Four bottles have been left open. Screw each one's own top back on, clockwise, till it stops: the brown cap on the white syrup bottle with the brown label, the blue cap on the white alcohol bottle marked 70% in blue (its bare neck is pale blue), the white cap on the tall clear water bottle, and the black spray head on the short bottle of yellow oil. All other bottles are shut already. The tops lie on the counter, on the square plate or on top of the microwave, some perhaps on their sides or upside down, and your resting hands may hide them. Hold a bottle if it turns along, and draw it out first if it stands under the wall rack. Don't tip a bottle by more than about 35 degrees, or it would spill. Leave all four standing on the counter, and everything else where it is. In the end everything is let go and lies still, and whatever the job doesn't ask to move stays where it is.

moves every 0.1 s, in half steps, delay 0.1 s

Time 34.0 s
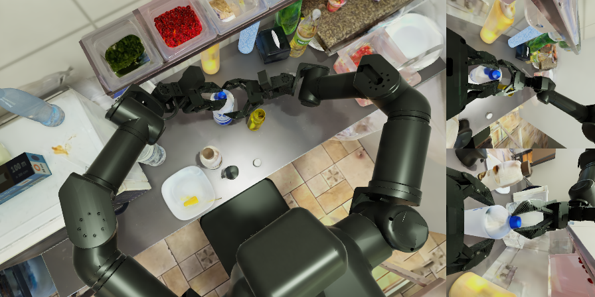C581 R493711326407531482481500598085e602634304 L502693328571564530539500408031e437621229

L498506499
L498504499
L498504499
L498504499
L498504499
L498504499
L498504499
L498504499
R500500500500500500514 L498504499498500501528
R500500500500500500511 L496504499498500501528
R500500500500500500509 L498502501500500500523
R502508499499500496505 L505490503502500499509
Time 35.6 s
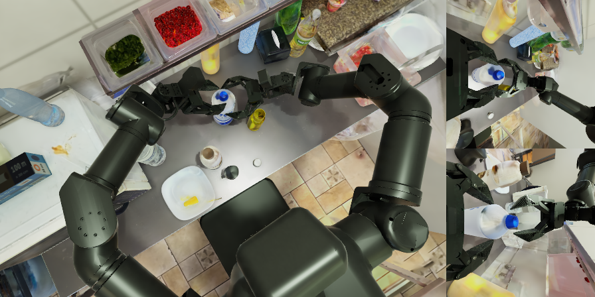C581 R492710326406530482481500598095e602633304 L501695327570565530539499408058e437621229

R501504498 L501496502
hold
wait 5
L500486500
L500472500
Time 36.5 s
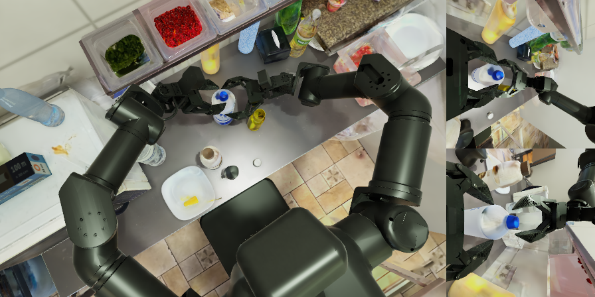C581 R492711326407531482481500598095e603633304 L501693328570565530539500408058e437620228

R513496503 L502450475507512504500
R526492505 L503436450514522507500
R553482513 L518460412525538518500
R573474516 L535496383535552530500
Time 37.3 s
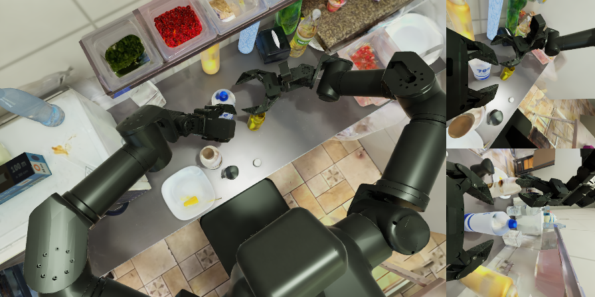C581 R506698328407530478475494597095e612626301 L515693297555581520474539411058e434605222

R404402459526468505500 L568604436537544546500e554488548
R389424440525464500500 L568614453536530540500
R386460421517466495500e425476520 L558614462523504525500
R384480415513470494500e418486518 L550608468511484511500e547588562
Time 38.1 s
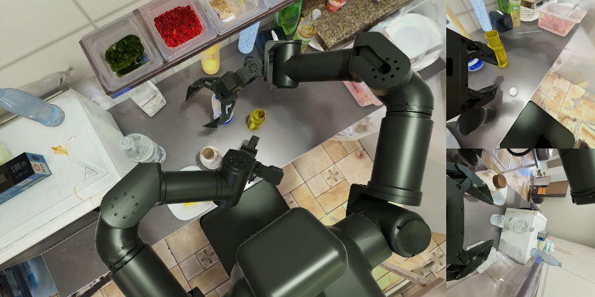C581 R467686303421540454444481580095e587618305 L531728285527589536475542413058e448625237

R376492431479504499500 L507538455450432466500e466630457
R375484442471510501500e419540490 L500532452447436464500e465620445
R404484459475510500500e442536491 L500524461459452470500
R431484475482508501500 L498516478474468480500
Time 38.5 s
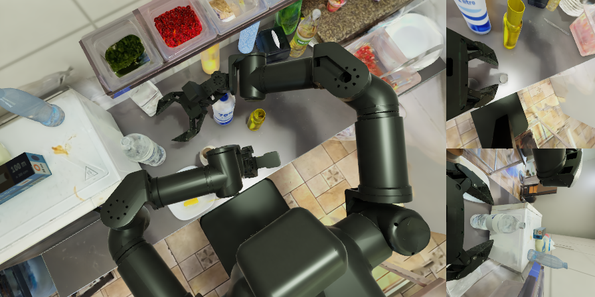C581 R444685291420534451447495584095e570622305 L532735275536592518524509403058e444647231

R465488493490504503500 L499508490487484491500
R484490496 L499506496495494497500
R496494499
R496490501
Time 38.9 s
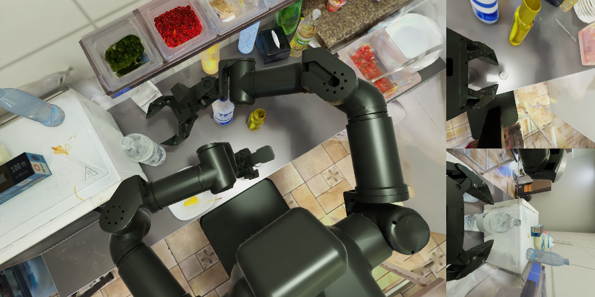C581 R438684289418531451449501586095e566625304 L532736273540591514535499406058e442652228

R496490501
R496490501
R498494501
hold
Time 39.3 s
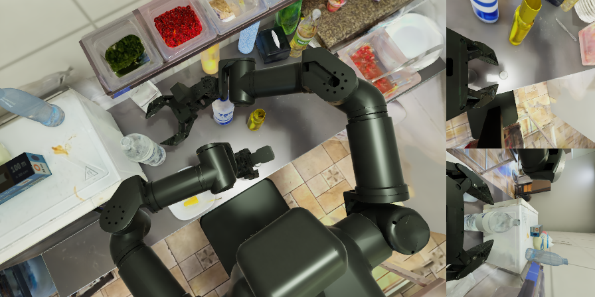C581 R438684289418531451449500586095e566625304 L532736273540591514535499406058e442652228

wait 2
R493502496 L505510503
R485504490 L509518504
R467510478 L522540505
R453516469 L531556506
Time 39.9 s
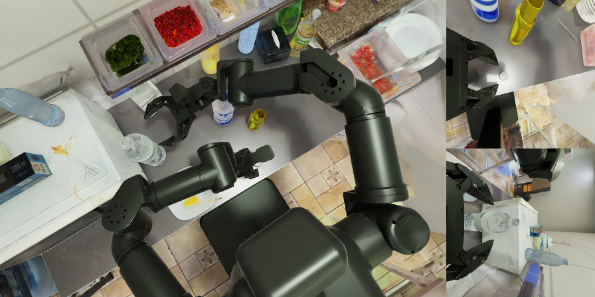C581 R436684288418530451449500586095e564625303 L533739274540591514535499407058e443654228

R447520462 L527554501
R447522462 L523546500
R456520468 L515528502
R466518474 L510516497
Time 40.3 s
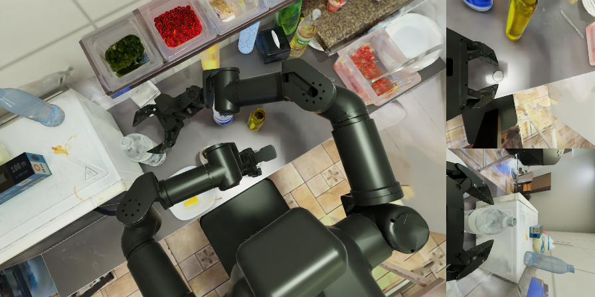C581 R426687282418530451449500586095e556629300 L537749276540591514535499406058e448658229

R479512485e490524492 L506504500502502499485
R487506491e499522496 L506502498502502499485
R494500500498502501494 L506502498500500500467
R499502502499502498494 L506502498500500500474
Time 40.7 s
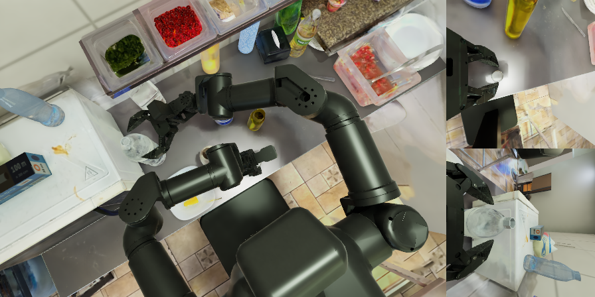C581 R422688279418530451449500586094e552633299 L537750276539591514535499406044e449659229

R498504501501500498471 L504500499500502500482e503512495
R498502499500500500474 L504500499500502500490e502514493
R499500498500500500480e504512501 L506482498499500498490
R499502498500500500487 L505466497499500498490
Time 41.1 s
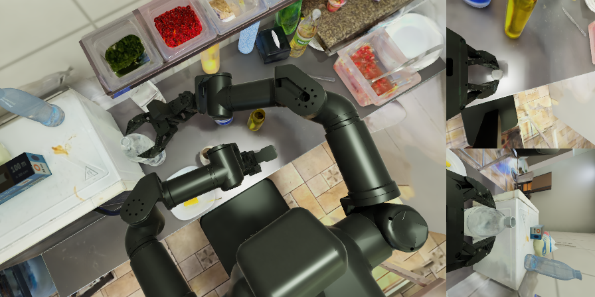C581 R422689279418531451449500586079e552633299 L538750275539591514535499406033e449660229

R500500500500500500487 L489430490498502499490
R500502500500500500487 L477402477492502500490
L457386455484502502490
L446386438480504501490
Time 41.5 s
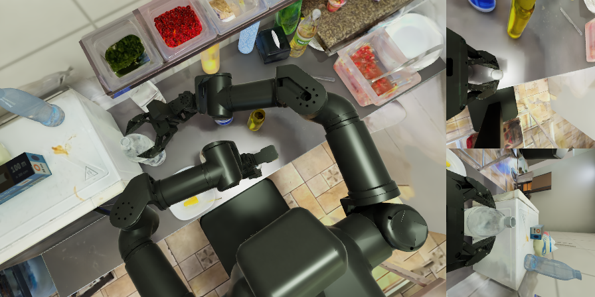C581 R422689279418531451449500586079e553634299 L535736268540592506534491407033e445654229

L434388437479504506490
L428390438480502511490e458390499
Re507514502 L417390452486496518490e467364500
Re509516502 L397396469491492529490
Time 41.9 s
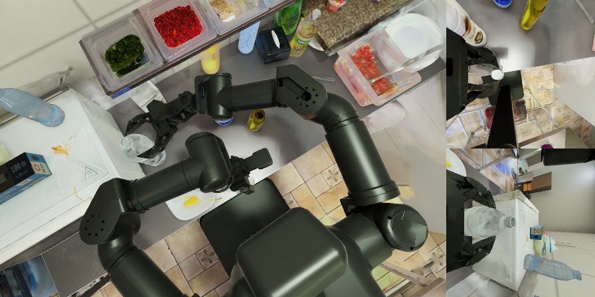C581 R421689279418531451449500586079e553634299 L523714252536592488534475409033e437638228

L384404485493484537490
L376410502497476542490e507320473
L365420521504464545490e514310451
L354424535508454545490
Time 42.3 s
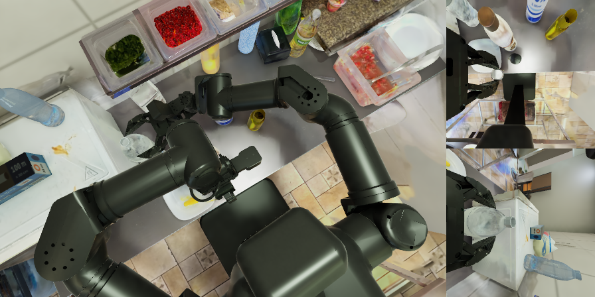C581 R421689279418530451449500586079e554636299 L502696247515598484551478417033e436609224

L355430547514444536490
L361432553520438528490e516386413
L363434559528434519490e505406401
L362434566535432514490
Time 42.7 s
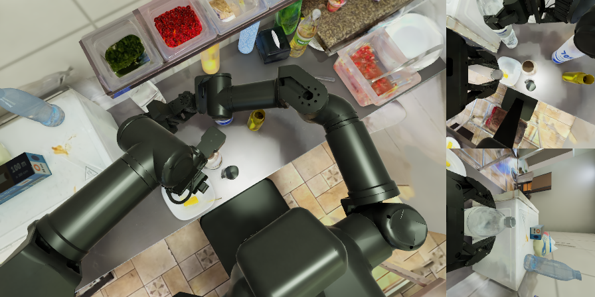C581 R421689279418530451449500586079e554636299 L472681257497600498586502449033e437583207

L365438569540428504490
Re506512500 L372442571543430497490
Re506514500 L373446569545432490490
L375448566546434488490
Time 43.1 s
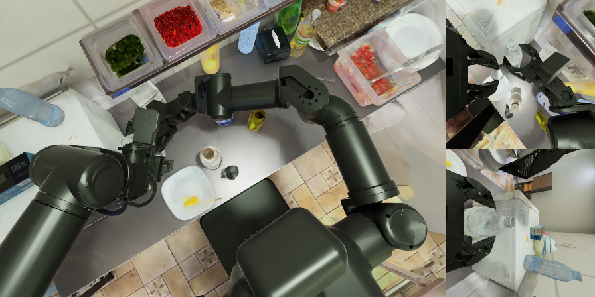C581 R421689279418531451449500586079e554637299 L450671270493597522599509493033e433578191

L405462546534450489490e472518435
L438476531523468492490e485512458
L471488514512486497490
L490498503
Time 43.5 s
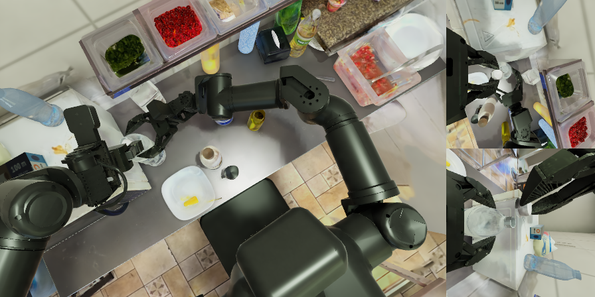C581 R421689279418530451449500586078e555638299 L432663279489591540596499527033e427581179

hold
hold
hold
L497504505
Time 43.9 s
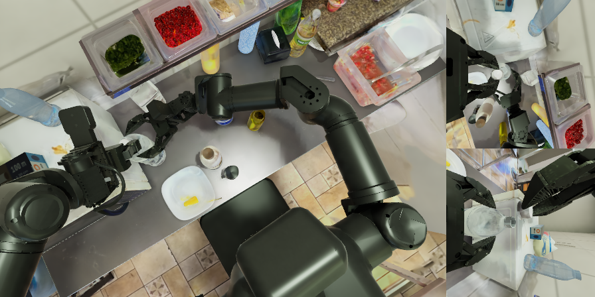C581 R421689279418530451449500586078e555638299 L432663279489591541596499527033e427582178

L490508509
L478516518
L470524527
L478530520
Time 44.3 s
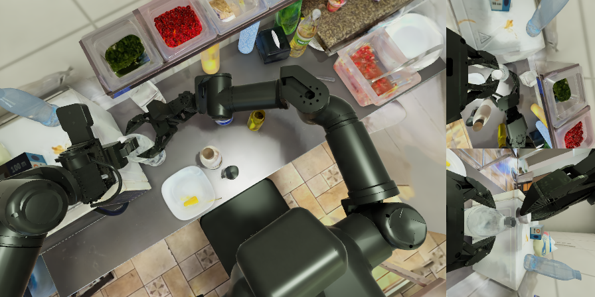C581 R421689279418530451449500586078e555638299 L429665282489590541596499527033e427582180

L490534509
L499530502
L502528499
L503530495
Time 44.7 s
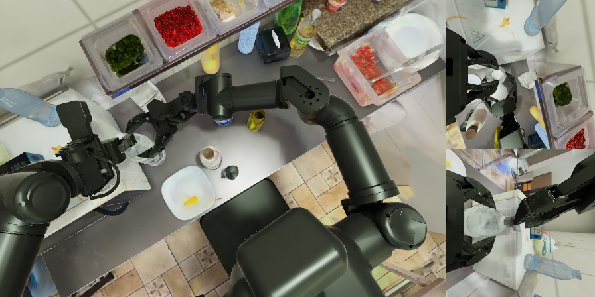C581 R421689280418531451449500586078e555638299 L426669285489590542596499527033e426584182

L504532491
L501524489
L502520491
L502516493
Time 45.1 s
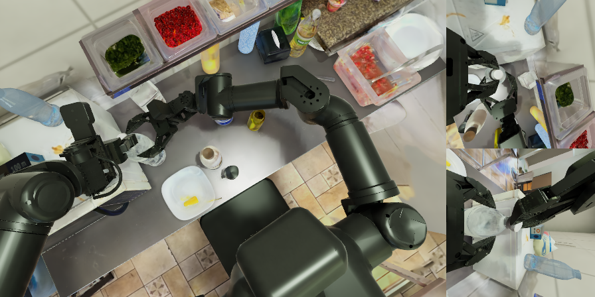C581 R422689280418531452449500586078e555638299 L427671285489590542596500527033e425585183

L502516493
L502516493
L502516493
L502516493
L502516493
L502516493
L502516493
L502516493
L502516493
L502516493
L501504496
L499492498
L500490500507492504490
L501488502521484509490
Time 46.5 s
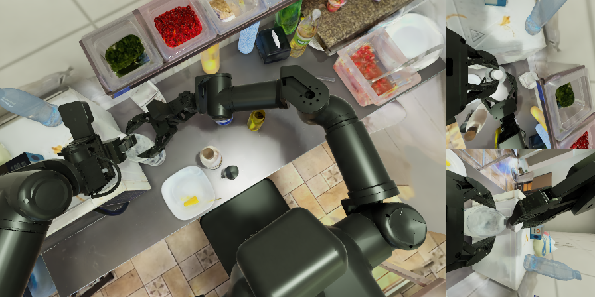C581 R421689279418531451449500586078e555638299 L426670285488590542596500528032e425585182

L505494495528480511490
L507496494530480513490
L511498493530482511490
L511498493528480511490
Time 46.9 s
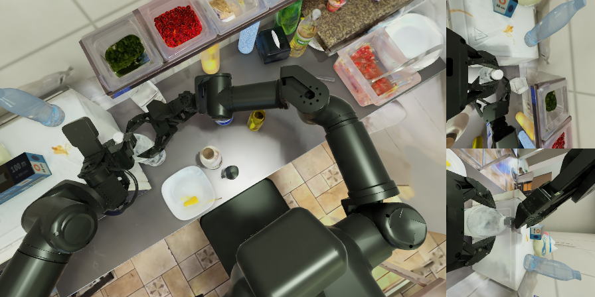C581 R421689279418531451449500586078e555638299 L425668285472578556590501543032e421590172

L511500495520486507490
L513508494511492503490
L505506497505496503490
L506506498
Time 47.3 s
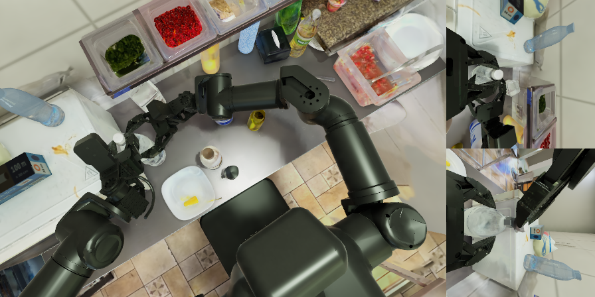C581 R421689279418531451449500586078e555638299 L426667285462568563585500552032e419595169

L502504499
hold
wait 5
L501502498504500501490
L501504498507500504490
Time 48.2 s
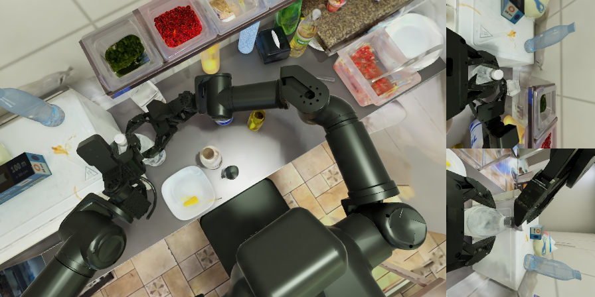C581 R421689280418530451449500586078e555638299 L426667285462567563585500552032e419596169

L503508495507500504490
L505508495507500504490
L503506495
L503506495
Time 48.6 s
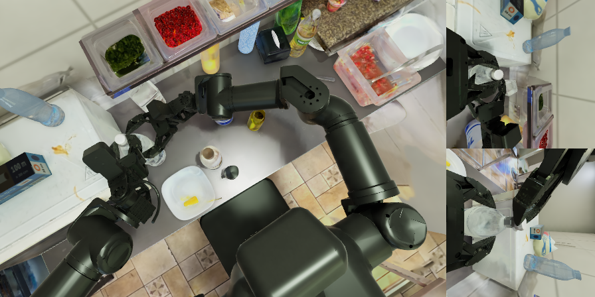C581 R421689280418530451449500586078e555638299 L426668284460562567585499552032e418599167

hold
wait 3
L498502501
L499504502
L498510501
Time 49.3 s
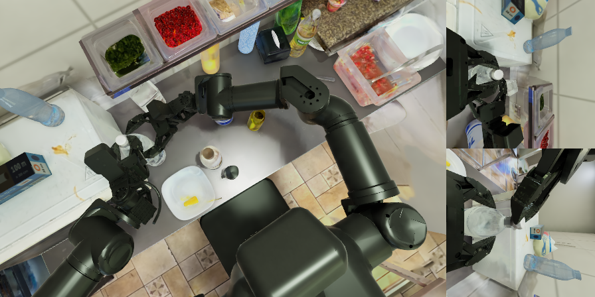C581 R421689280418530451449500586078e555638299 L427668284459562567585499552032e417599167

L498514501
L500518500
L500518500
L500514500
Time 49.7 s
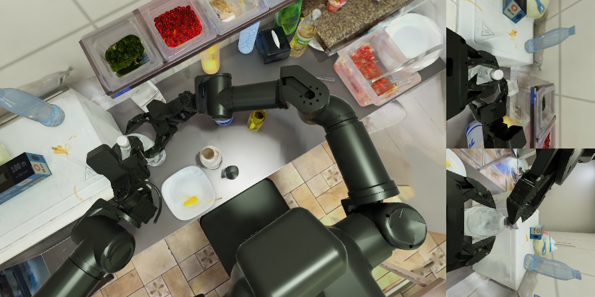C581 R421689280418530451449500586078e555638299 L426671284460562567585499552032e417600168

L500510500
L501506502
hold
hold
